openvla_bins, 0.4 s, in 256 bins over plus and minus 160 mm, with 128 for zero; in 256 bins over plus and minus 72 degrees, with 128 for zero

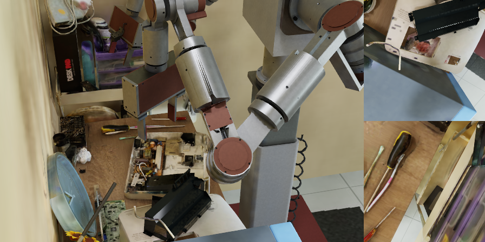R -219 -229 1890, -32 84 44, -63 -54 56, 84. L -56 8 1223, -1 77 64, 70 -45 56, 84. Base. Camera 1158, 0 -83 -56

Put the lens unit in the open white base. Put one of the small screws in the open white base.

83 188 82 120 143 145 255 115 140 216 136 147 150 255 128 128 128
